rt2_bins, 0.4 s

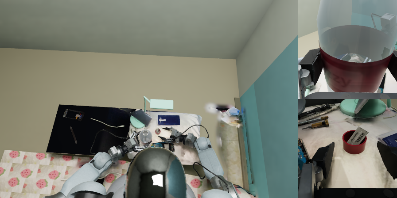R 438 -44 22, 32 88 -36, 94 -34 0, 61. L 358 38 196, 57 -80 -17, -81 -58 0, 73. Camera 31 14 1390, 43 3 -90, 6 -100 0

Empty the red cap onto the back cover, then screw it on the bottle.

0 131 137 123 128 128 128 87 128 128 128 128 128 128 166
